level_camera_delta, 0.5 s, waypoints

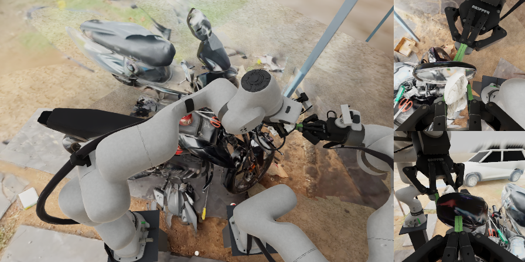R 370 666 419, -98 5 20, 20 0 98, 0. L 307 656 406, 49 86 14, 27 1 -96, 32. Camera 1981, 0 86 51, 100 0 0

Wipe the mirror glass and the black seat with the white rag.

R500499500500500500500 L495502492499500501468
